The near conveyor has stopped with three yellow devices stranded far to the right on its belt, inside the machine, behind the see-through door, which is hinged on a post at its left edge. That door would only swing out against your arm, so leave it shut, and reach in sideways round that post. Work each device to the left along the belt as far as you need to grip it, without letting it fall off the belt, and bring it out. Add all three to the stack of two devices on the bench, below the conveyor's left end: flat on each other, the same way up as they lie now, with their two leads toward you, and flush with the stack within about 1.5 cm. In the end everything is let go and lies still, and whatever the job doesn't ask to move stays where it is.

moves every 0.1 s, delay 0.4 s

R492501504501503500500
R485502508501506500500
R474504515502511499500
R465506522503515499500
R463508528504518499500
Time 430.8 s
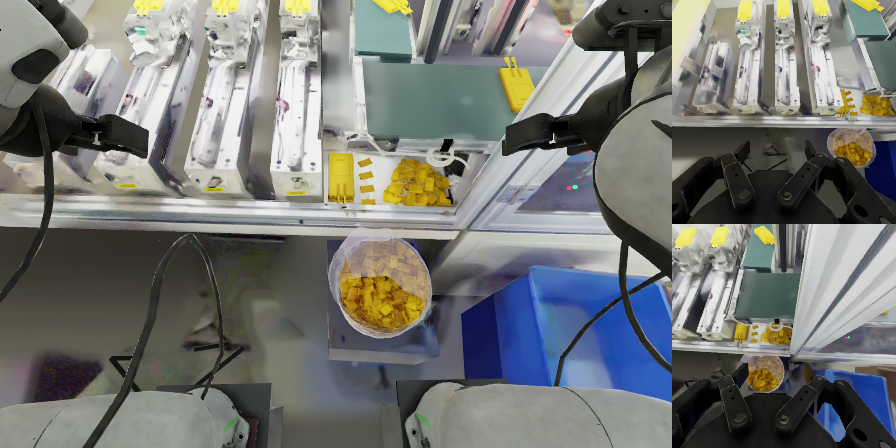C561 R573581329498587549600501502088e560534179 L428582327498589546600503498088e444534178

R464509532504519500500
R470508536504520500500
R476507539504521500500
R482505545504522500500
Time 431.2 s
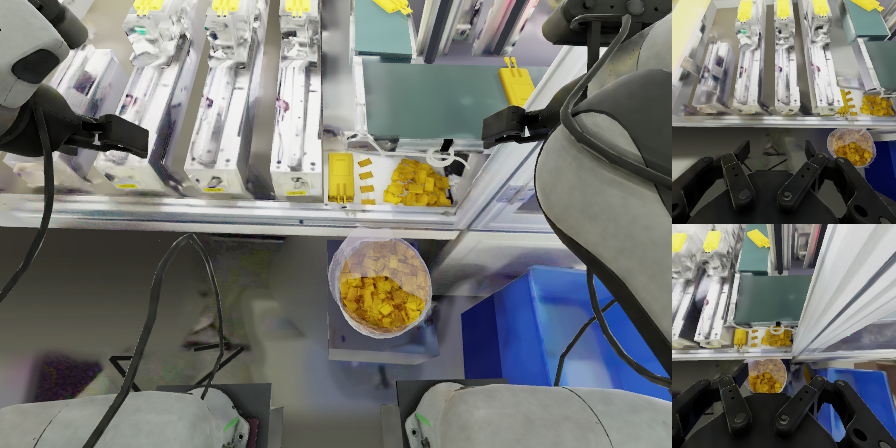C561 R565581333505586550600499491088e557532181 L428582327498589546600503498088e444534178

R485503550504522500500
R490503554504522500500
R494502557504522499500
R498501545503516499500
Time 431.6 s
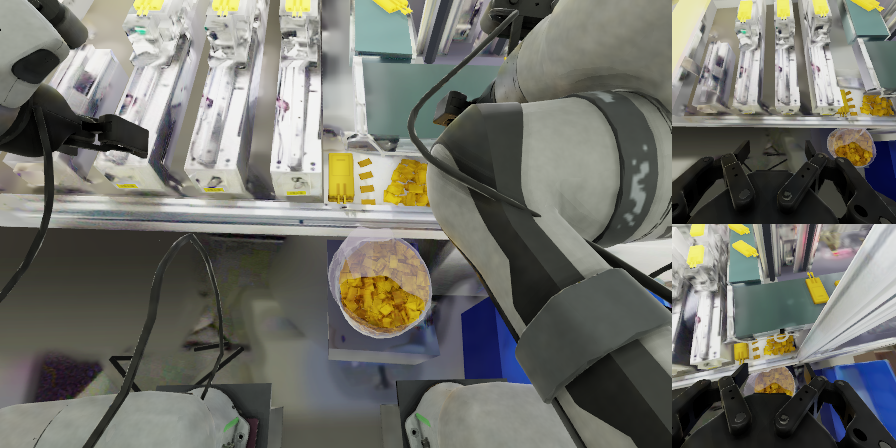C561 R556584342516584552596499472088e550526189 L428582327498589546600503498088e444534178

R502500547503516499500
R505499548504516498500
R505498541503513498500
R506499543503514498500
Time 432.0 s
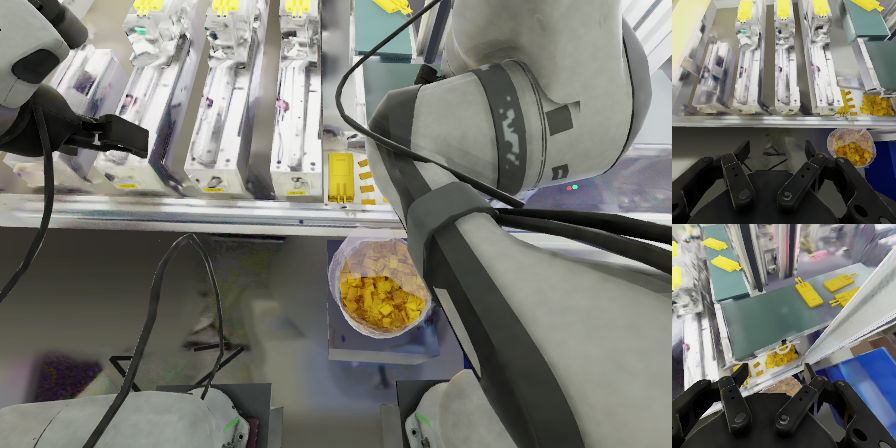C561 R553586355528582550588499453088e539519203 L428582327498589546600503498088e444534178

R507500546504516498500
R509500548504519497500
R510502548504520497500
R512503544503520497500
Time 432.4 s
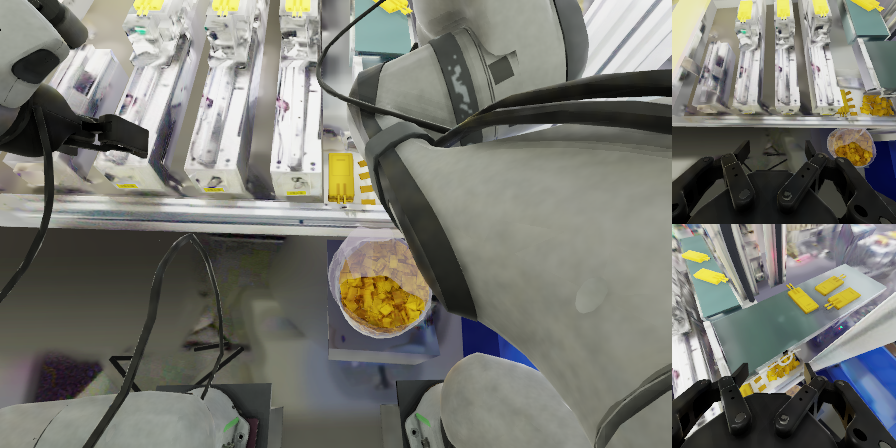C561 R554587367537580547580499440088e533515218 L428582327498589546600503498088e444534178

R513502540502521497500
R514501535502520498500
R513500531502519498500
R513500527502518498500
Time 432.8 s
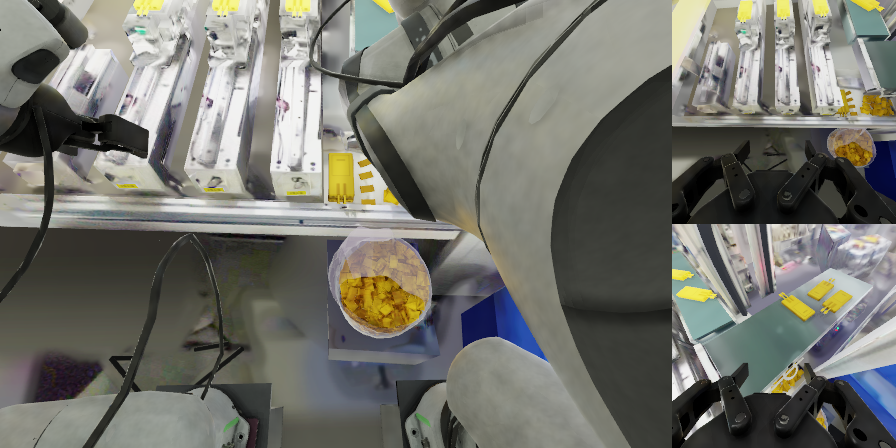C561 R556588378546577544569499428088e530513231 L428582327498589546600503498088e444534178

R513500524502517497500
R513500521502516497500
R513499518501516497500
R514499517501516497500
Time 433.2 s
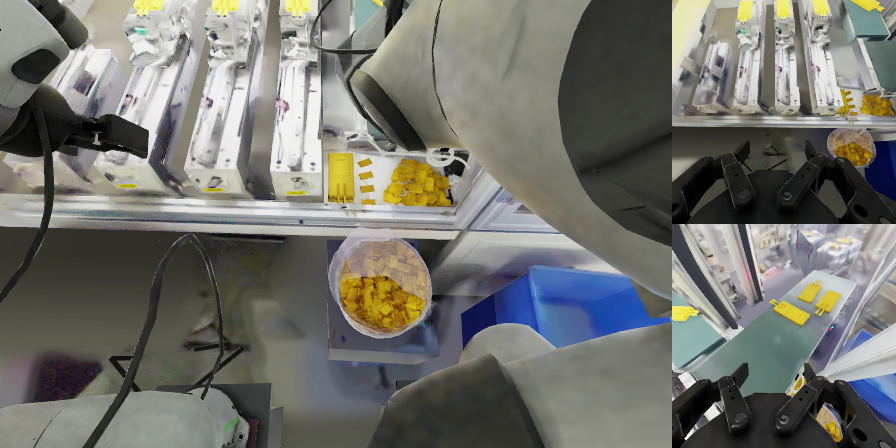C561 R560590387555575536555500417088e530513245 L428582327498589546600503498088e444534178

R515499517501517496500
R517501517501519495500
R519503517501522494500
R520506517501523493500
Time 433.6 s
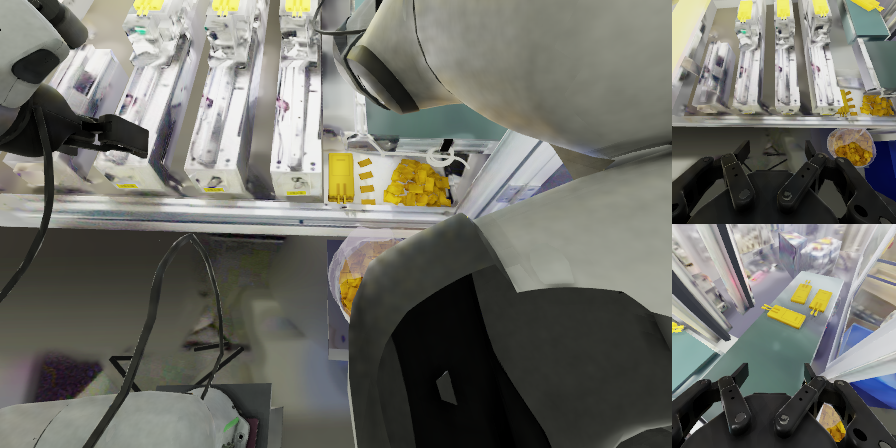C561 R564592392561574529543500410088e529515256 L428582327498589546600503498088e444534178

R519507516500523492500
R517508515500520492500
R512506512500515493500
R509505511500513495500
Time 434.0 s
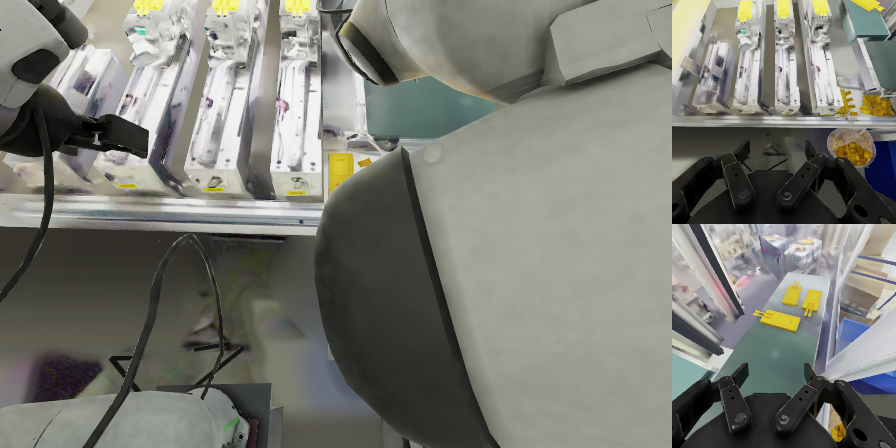C561 R569593397566573519527501404088e525520265 L428582327498589546600503498088e444534178

R507503509500512496500
R506502509500511497500
R506502509500511497500
R506503509500511498500
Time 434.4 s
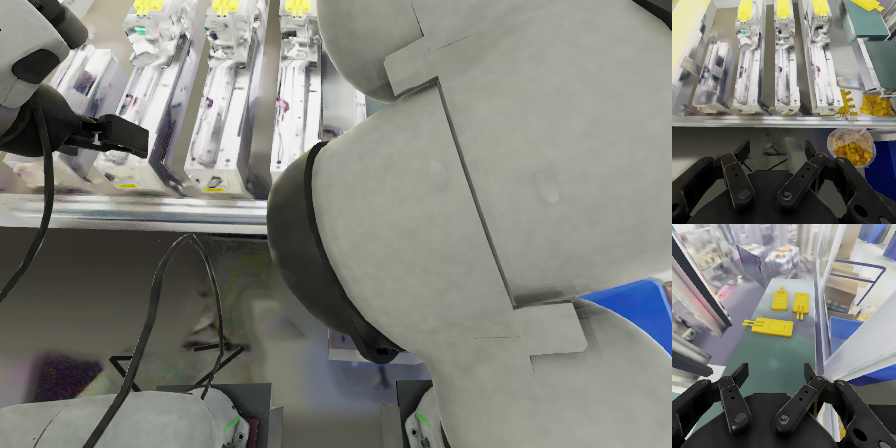C561 R573596400572569508512500401088e519527275 L428582327498589546600503498088e444534178

R506504508500511498500
R505504507499508498500
R502503506499506498500
R500503504499504499500
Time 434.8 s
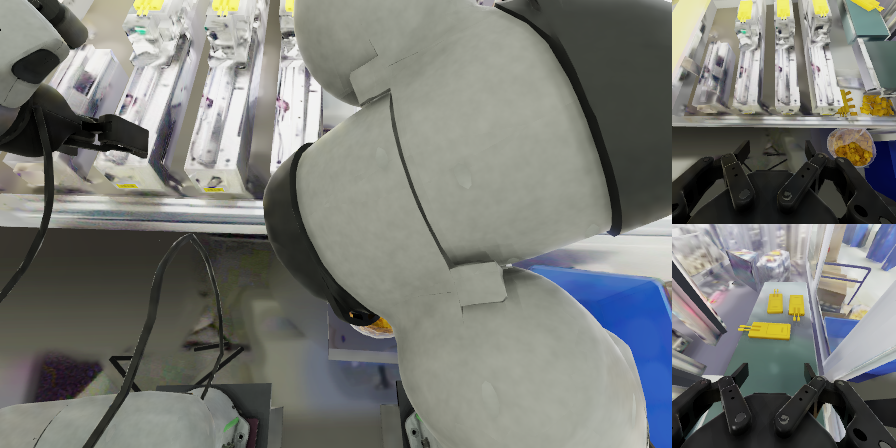C561 R576596401573568502503500400088e517532280 L428582327498589546600503498088e444534178

R498502502500503500500
R498501501500503500500
R498501501500503500500
R498501501500503500500
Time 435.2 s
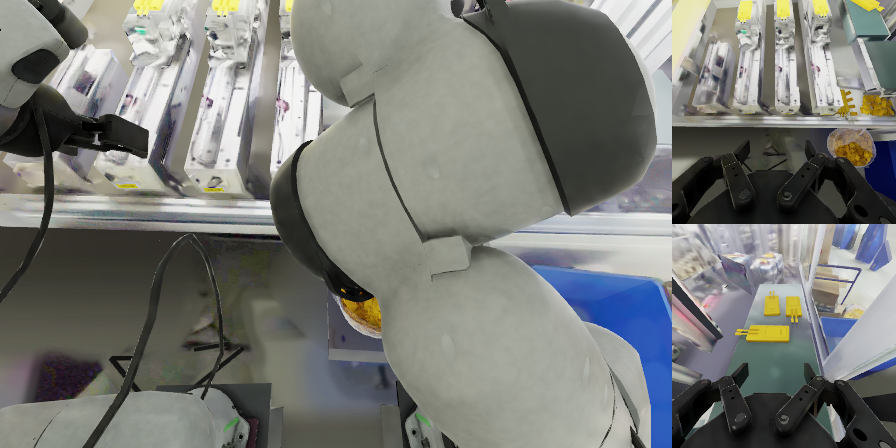C561 R577597403575567499499500400088e516536284 L428582327498589546600503498088e444534178

R499501501
R499501501
R500501501
hold
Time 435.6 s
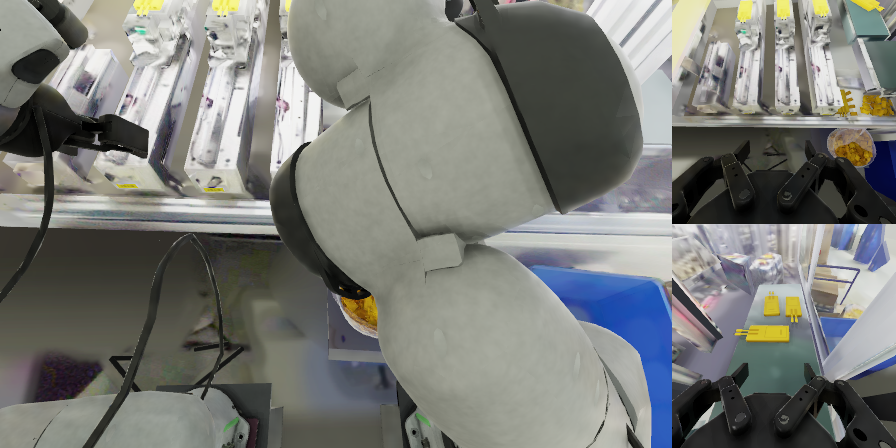C561 R577597403575567498497500400088e516537285 L428582327498589546600503498088e444534178

hold
hold
hold
hold
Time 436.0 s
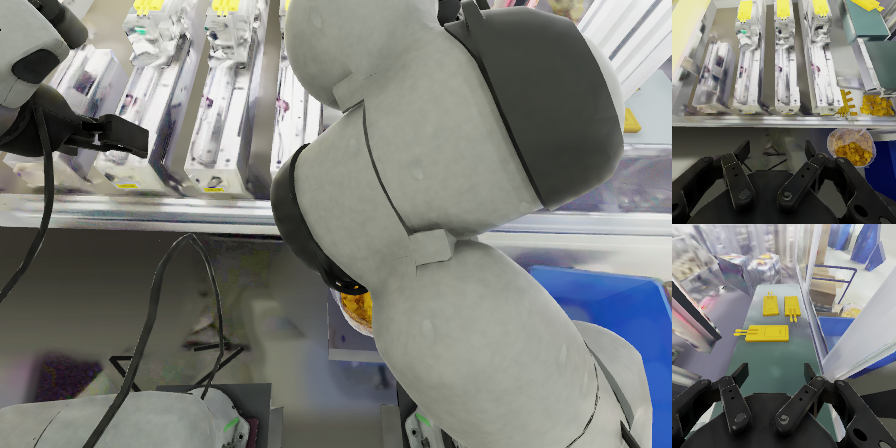C561 R577597403575566497496500400088e516538285 L428582327498589546600503498088e444534178

R512503504500499502460
R523506509500498503460
R536510515500496504460
R543512521500494505460
R542512522500493505460
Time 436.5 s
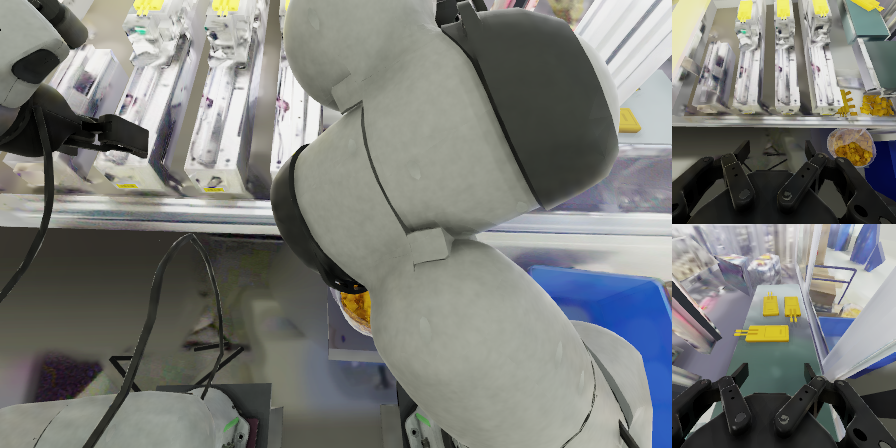C561 R577597403575566496496500400087e516538286 L428582327498589546600503498088e444534178

R542513522500492505460
R540513523500492505460
R539514523500491504463
R541514524500491504472
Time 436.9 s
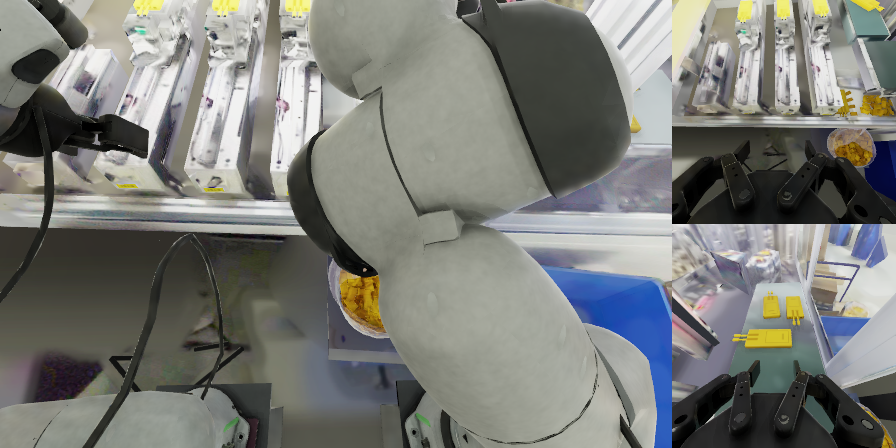C561 R590600407572570497496500400043e520538290 L428582327498589546600503498088e444534178

R542513526500491504482
R542512526500491504491
R542511527500491503500
R542511528500491503500
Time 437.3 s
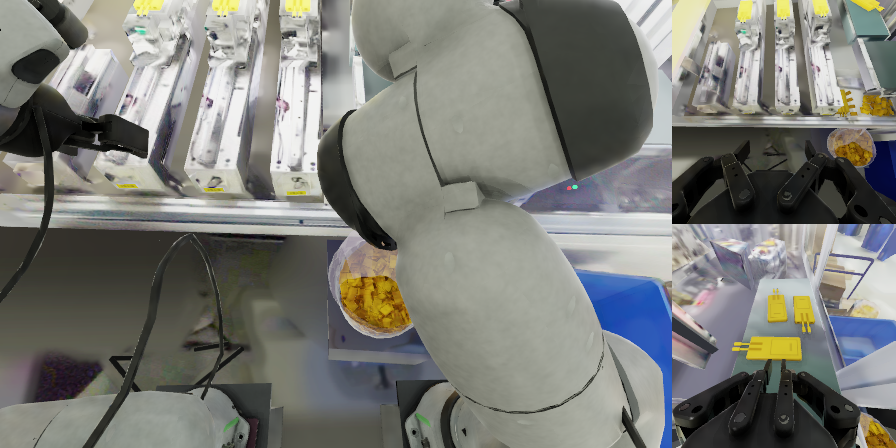C561 R601603411568573499500499400009e526539295 L428582327498589546600503498088e444534178

R541511528500491503500
R542511529500491503500
R543511529500491503500
R540510528501492502500
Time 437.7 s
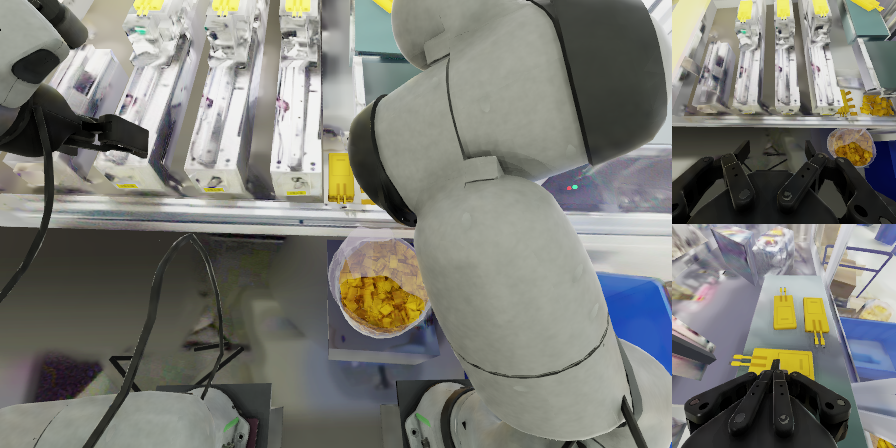C561 R614607416565576502504499400000e533541301 L428582327498589546600503498088e444534178

R531518525501493501500
R522525522501493500500
R511527518501494499500e500525514
R504526515501494498500e493523511
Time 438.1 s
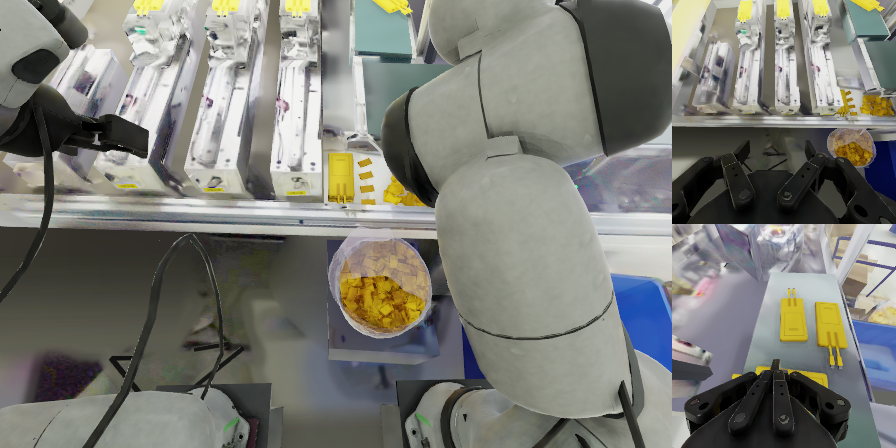C561 R628612421560580504509498400000e541546307 L428582327498589546600503498088e444534178

R497514512501495497500
R493503510501495496500
R483495511501495497500
R474495513501494498500
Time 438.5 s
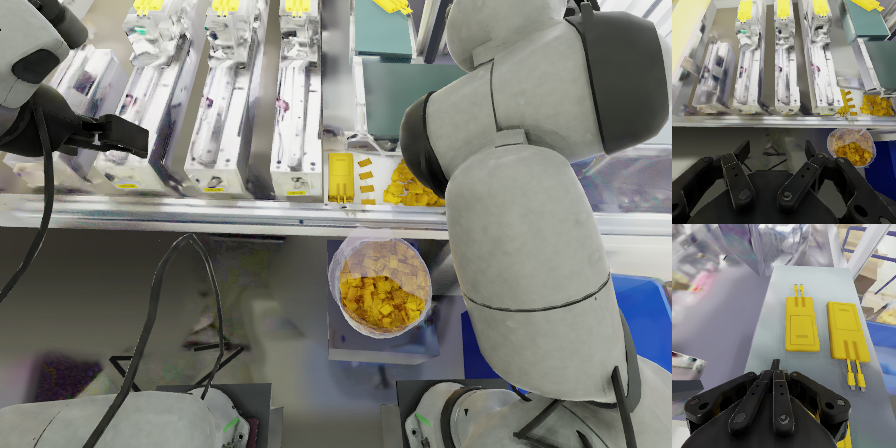C561 R632621424557582505510499401000e545550310 L428582327498589546600503498088e444534178

R464495513501494498500e474507496
R457495512501494497500e470508494
R453495506500495497500
R451495500499497496500
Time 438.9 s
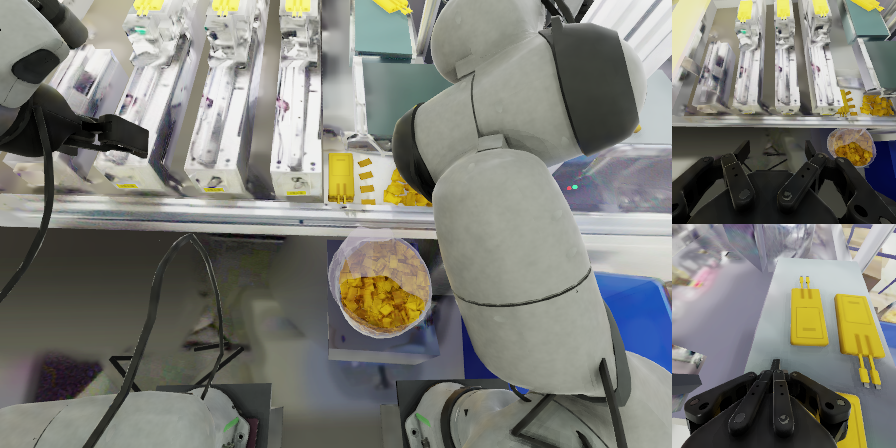C561 R627623427558581507513499401000e541553311 L428582327498589546600503498088e444534178

R467495496500499497500
R469495490
R469495485500503498500
R478495485500503498500
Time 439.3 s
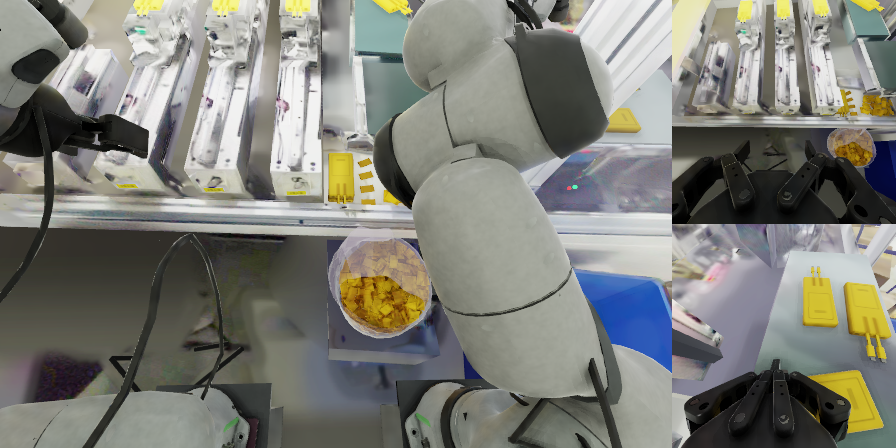C561 R614623430558581510518499402000e536554310 L428582327498589546600503498088e444534178

R472495480500505499500
R469495475501506499500
R477495477501505499500e474496483
R474495472500507499500e471495480
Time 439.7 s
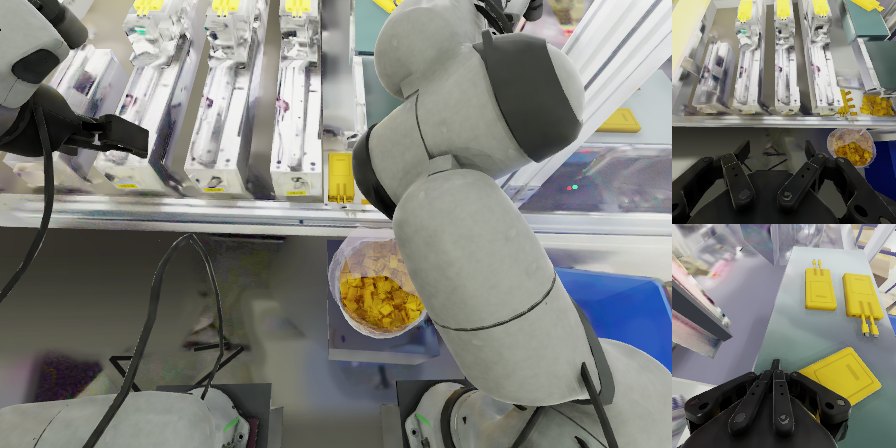C561 R604623429559580509517499401000e530554308 L428582327498589546600503498088e444534178

R472495467500508499500
R481495473500507498500
R479495470501508498500
R478495466501510498500
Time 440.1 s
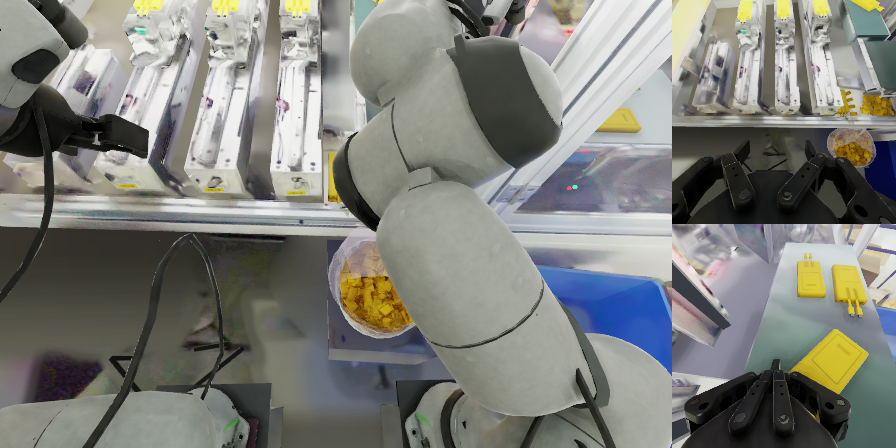C561 R595623425559581506512499401000e524554304 L428582327498589546600503498088e444534178

R480495463501511499500
R480495462501511499500
R486495467501509499500
R491495473501507499500
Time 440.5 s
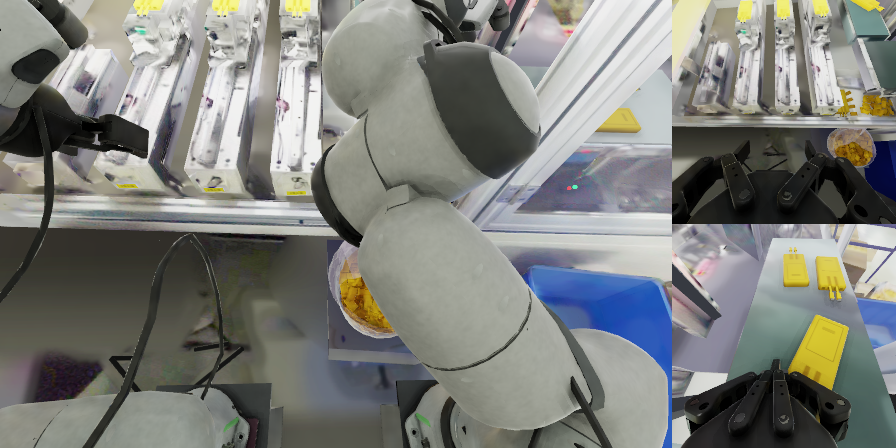C561 R588623418560580501504498400000e518553300 L428582327498589546600503498088e444534178

R497486482501504500500
R501477489
R499469490
R494465489
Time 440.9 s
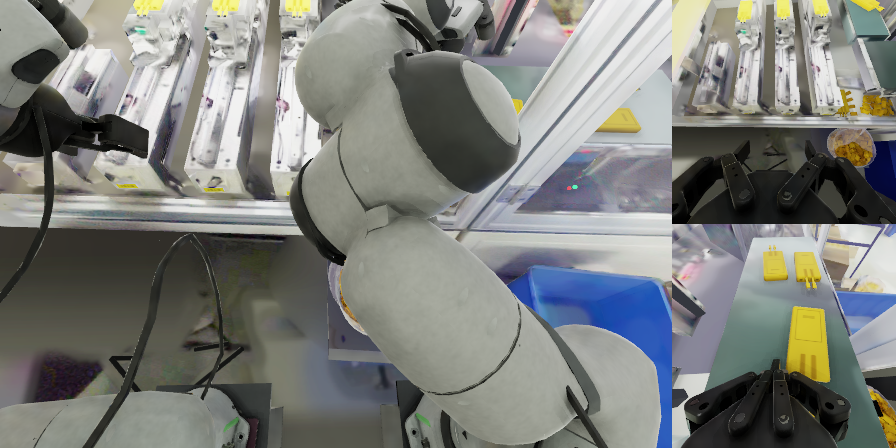C561 R581622409560579495494498400000e514552296 L428582327498589546600503498088e444534178

R485469484501500501540e491486481
R479475479500500501540e487486476
R483483481500500500540
R484489480500500501540
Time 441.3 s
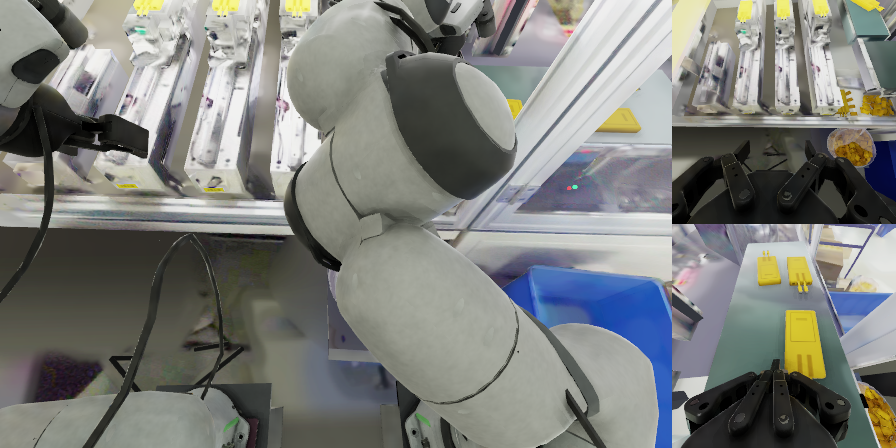C561 R581618408561579495492499400000e512551294 L428582327498589546600503498088e444534178

R488492480500500501540
R490492480500501501540
R494492483501501501540
R494492484501501502540
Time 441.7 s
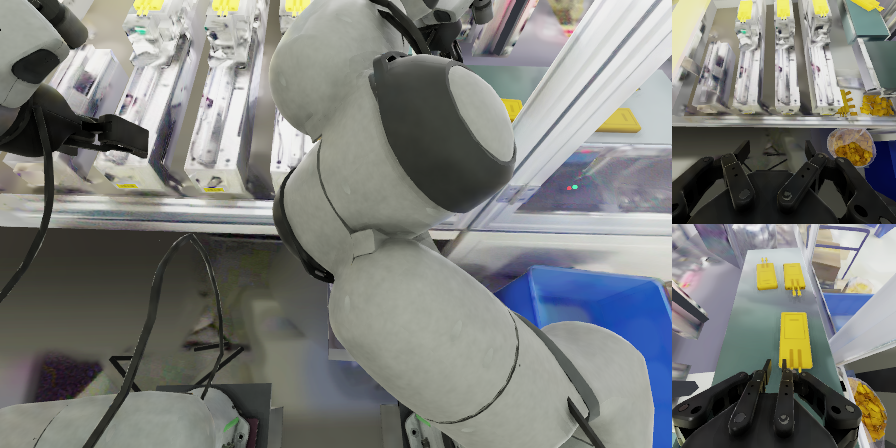C561 R574612405561579495493499400035e510549290 L428582327498589546600503498088e444534178

R495492485501501502532
R495492484501501502522
R494492484501500502513
R494493484
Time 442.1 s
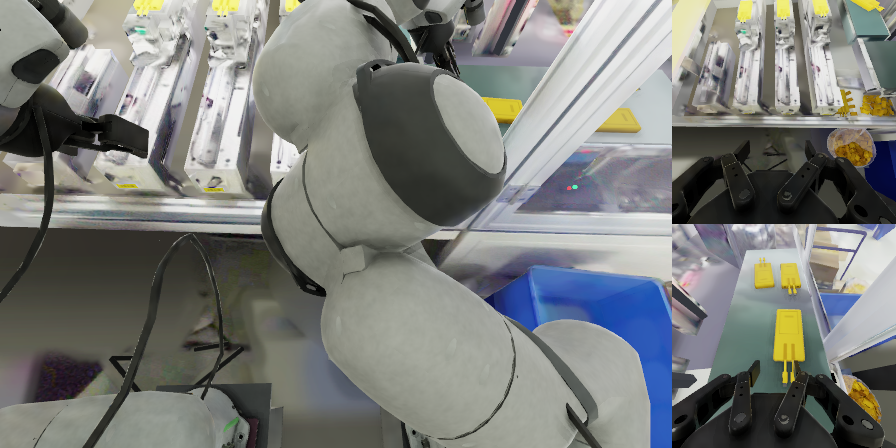C561 R572611403562579494492499400066e508549288 L428582327498589546600503498088e444534178

R494493484
R496494486
R499494488
R502495489
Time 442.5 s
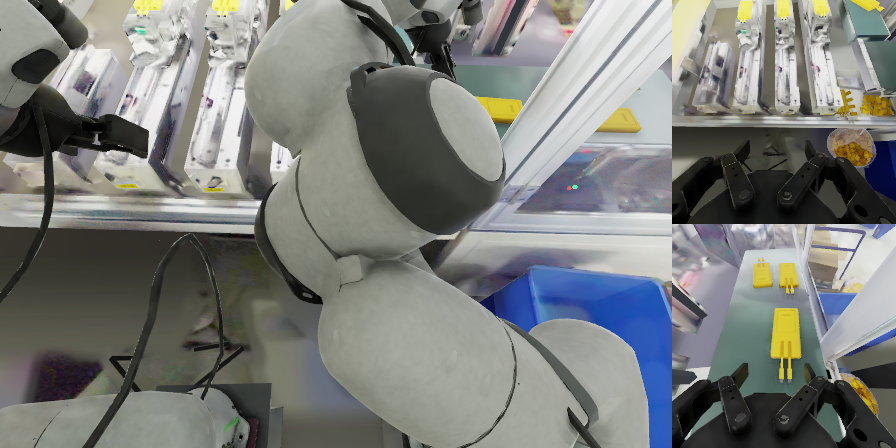C561 R570610401561579495493499400089e507548286 L428582327498589546600503498088e444534178

R503495490
R502496492
R501497495
R501498498
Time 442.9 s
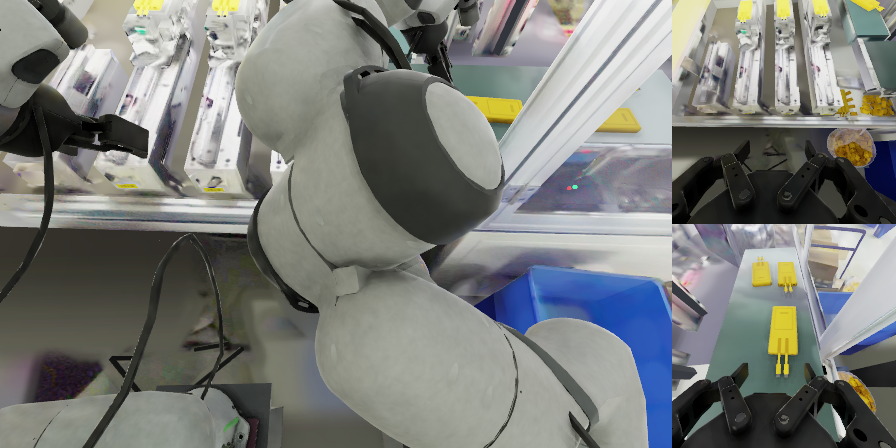C561 R568610400561579495493499400089e506547284 L428582327498589546600503498088e444534178

R502498501
R502499503
R502500504
R501500504
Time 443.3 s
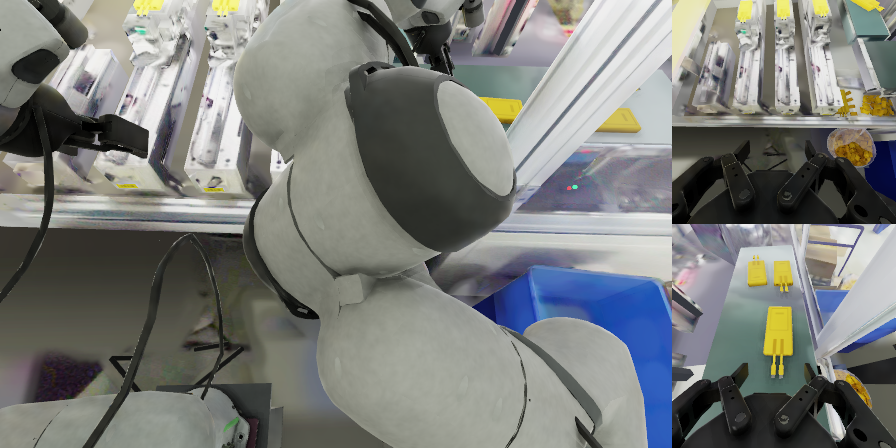C561 R568609397559581494492499400089e506545282 L428582327498589546600503498088e444534178

R501501503
R500501503
R500501502
hold
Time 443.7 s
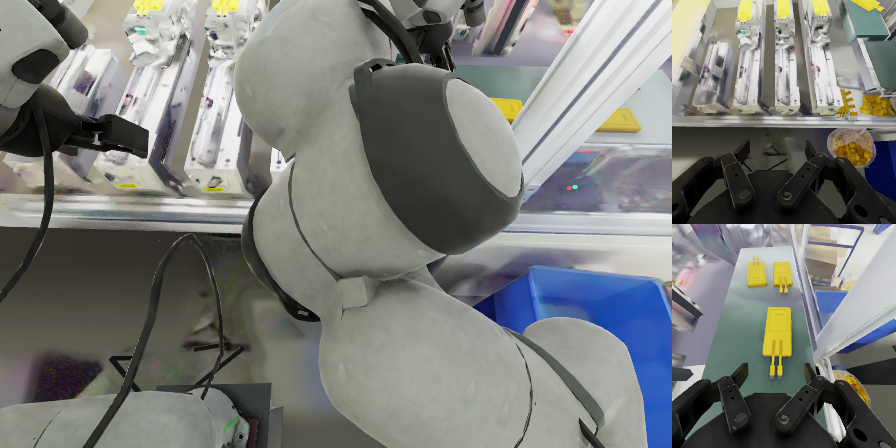C561 R569608397560580495492499400089e506544282 L428582327498589546600503498088e444534178

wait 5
R512510501
R523521501500501499500
R523520500
R526525499
R526527499
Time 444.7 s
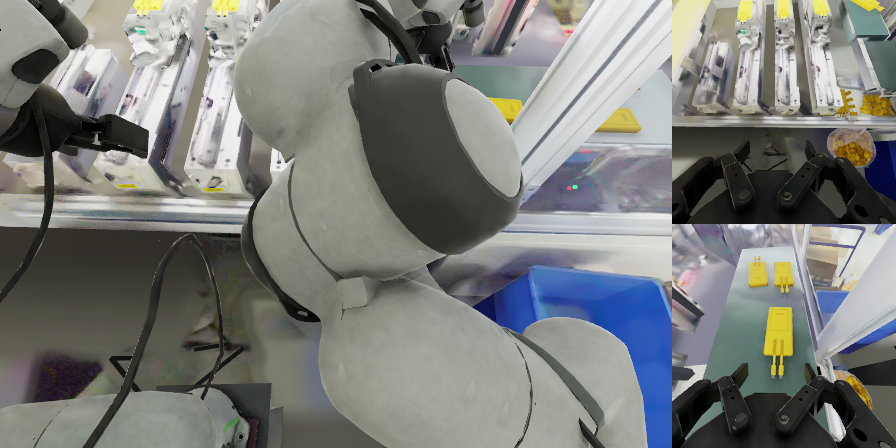C561 R569609397560580495493500400089e506545282 L428582327498589546600503498088e444534178

R522527499
R519525499
R513519500
R508514501
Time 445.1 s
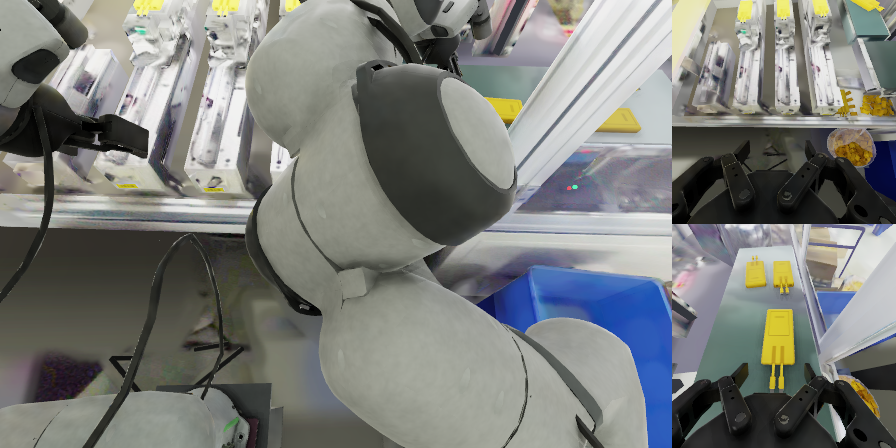C561 R576615397561579495491500400089e507546284 L428582327498589546600503498088e444534178

R503509502
R501507502
R499505502500500503493
R499505502500500503493
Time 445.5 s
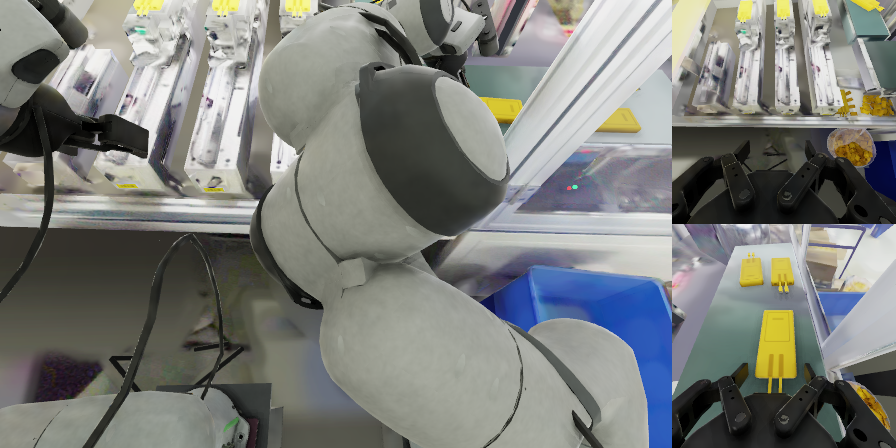C561 R582621396562578494491500400089e507547285 L428582327498589546600503498088e444534178

R499505502500500503468
R499505502500500503474
R500503502499499502476
R500502501499499501486
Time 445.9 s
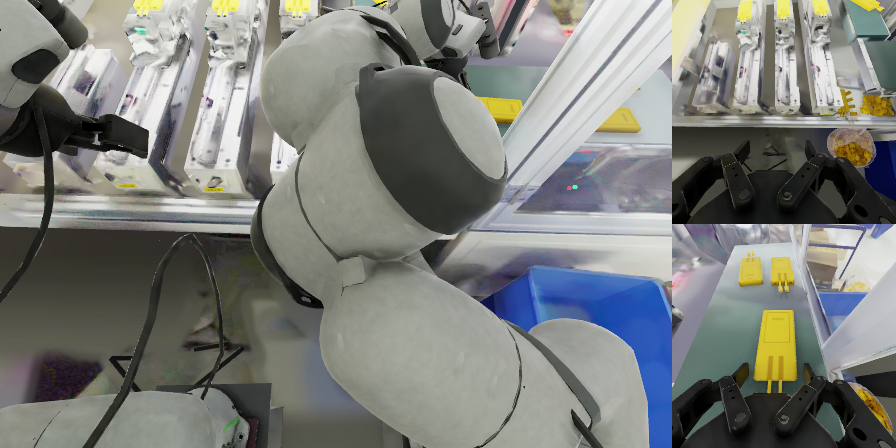C561 R582622396562578494491500400081e507548286 L428582327498589546600503498088e444534178

R500502501499499501487
R500502501499499501487
R500502501499499501487
hold
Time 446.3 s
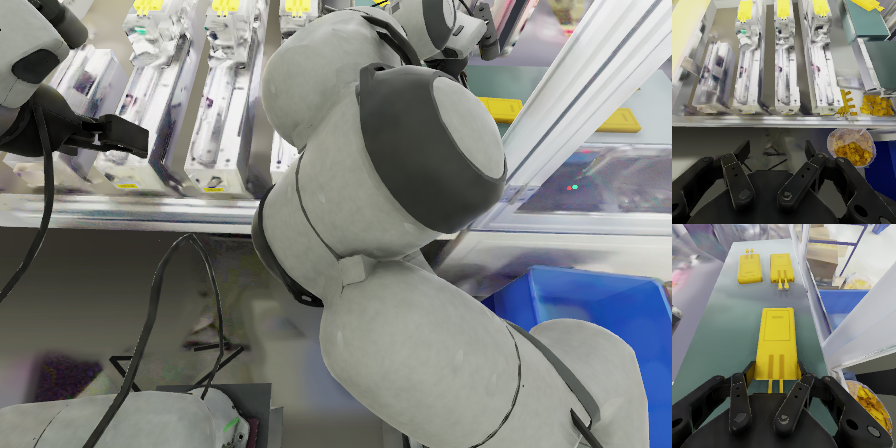C561 R582622397561579494490500400069e507548286 L428582327498589546600503498088e444534178

hold
hold
hold
R496491499
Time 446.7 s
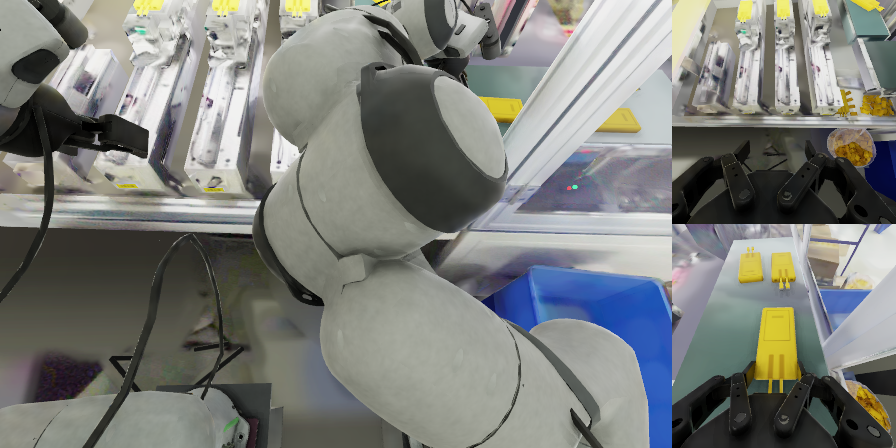C561 R582622397560580494491499400069e507548286 L428582327498589546600503498088e444534178

R494481498
R490469498
R489457496e498492490
R491460495e498492490
R493468494
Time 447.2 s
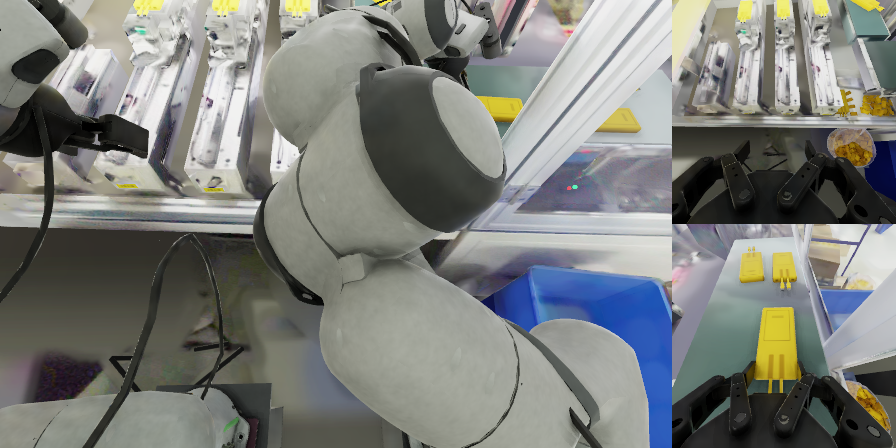C561 R582622397560580495492499400069e507548286 L428582327498589546600503498088e444534178

R496479493
R499486493
R500487492
R500487493
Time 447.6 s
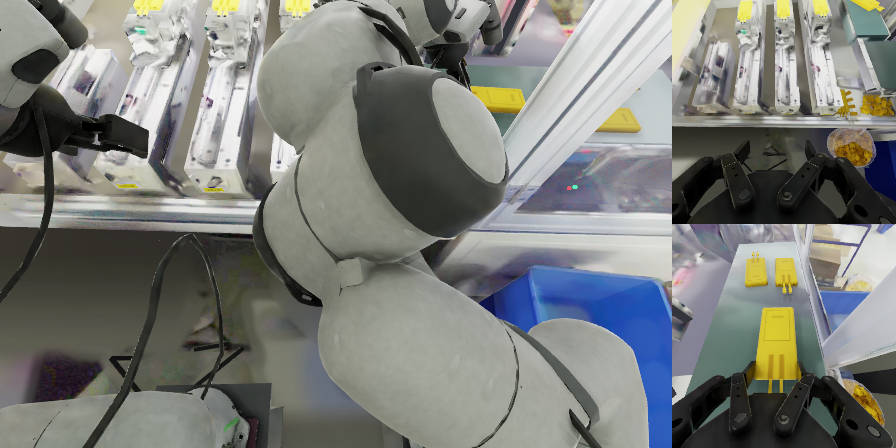C561 R579615398560580495493500400069e507547286 L428582327498589546600503498088e444534178

R500488494
R500490496
R500494497
R501497498
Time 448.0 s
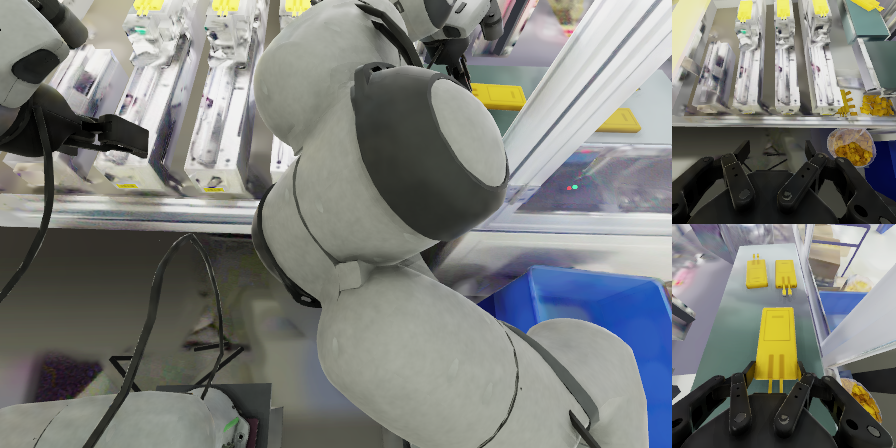C561 R579614398560580495492499400068e507547285 L428582327498589546600503498088e444534178

R501499498
R502499499
hold
hold
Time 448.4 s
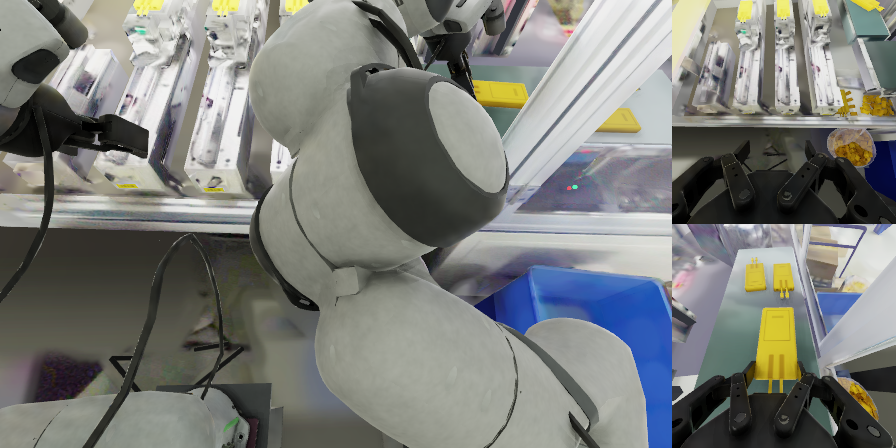C561 R578612397560580494492499400068e506547284 L428582327498589546600503498088e444534178

hold
hold
hold
R499502500
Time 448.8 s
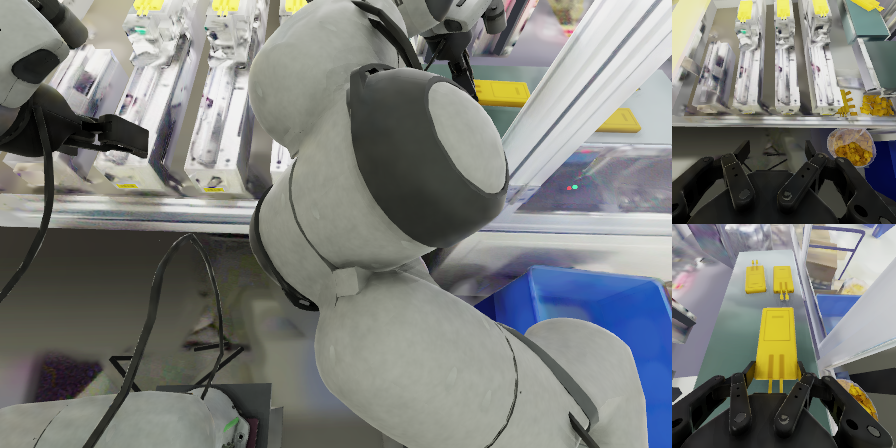C561 R579611397561579494492499400068e506547284 L428582327498589546600503498088e444534178

R499502500
R499503500
R499503500
R500502500
hold
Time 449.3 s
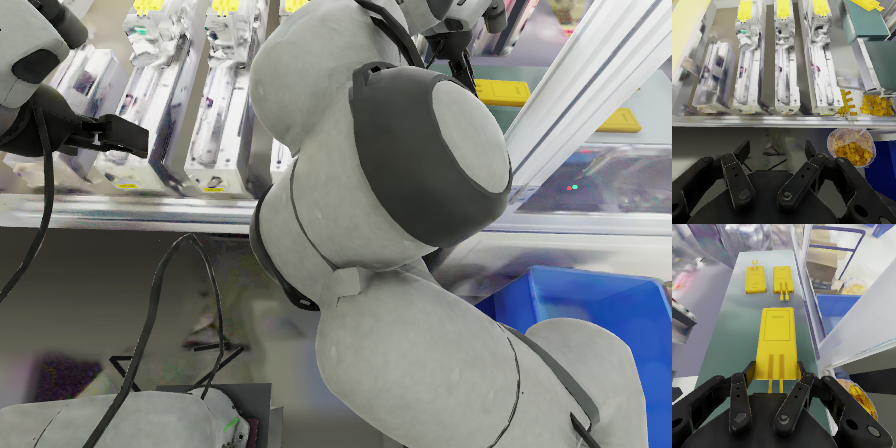C561 R579611397560579494492499400068e506546284 L428582327498589546600503498088e444534178

hold
hold
hold
hold
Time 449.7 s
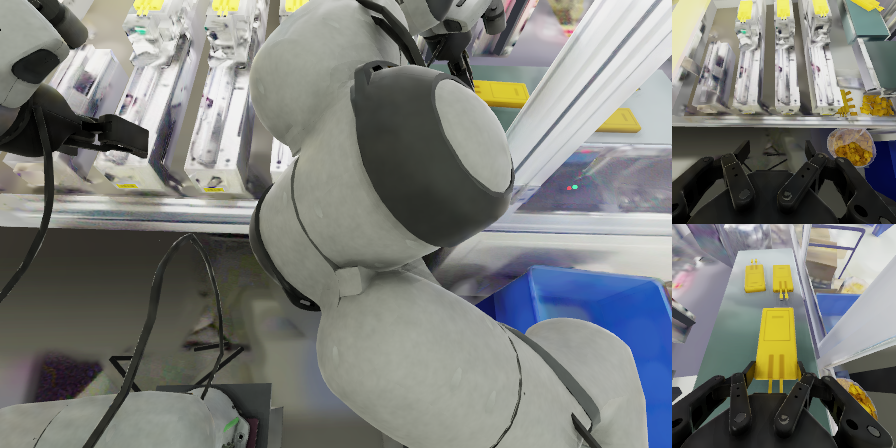C561 R579611396560580494491499400068e506546283 L428582327498589546600503498088e444534178

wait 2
R489499496501495499490
R479498491501491499490
R466496485501485499490
R458494479501481498490
R464493479501482498490
R466493477501481498490
R469493476500480499490
R477493479501483499490
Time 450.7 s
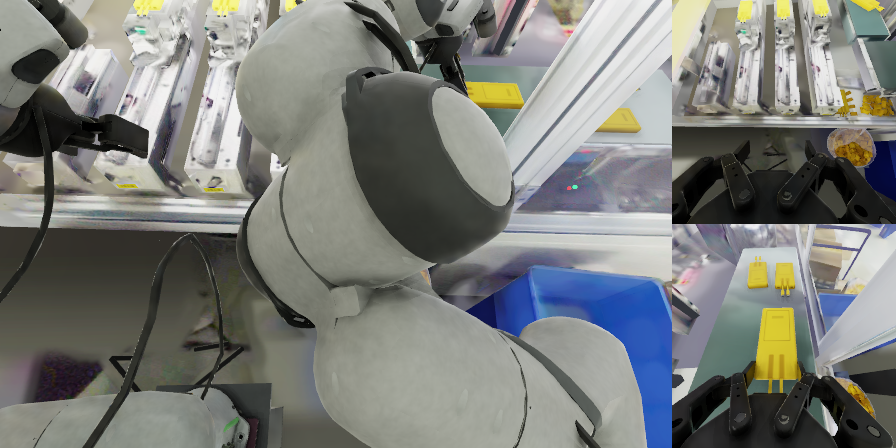C561 R569611393561579501502499400068e503543275 L428582327498589546600503498088e444534178

R475493477501482499490e491492451
R472493476501481499490
R476492479501483499490
R473492477502482499490
